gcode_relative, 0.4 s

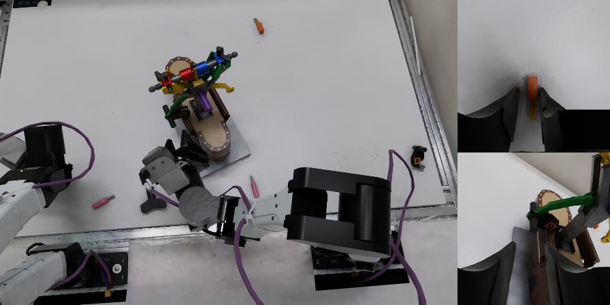R 244 71 137, 94 34 1, 31 -86 41, 36. L 220 391 19, 35 62 -71, 87 -50 -1, 26. Camera -30 -28 804, 33 -1 -94, -7 -100 -1

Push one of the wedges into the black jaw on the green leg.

T1 G91 G1 X0.0 Y0.0 Z0.0 A0.0 B0.0 C0.0 S36.4
T2 G91 G1 X8.6 Y-0.7 Z9.8 A-0.4 B-1.1 C0.0 S25.7
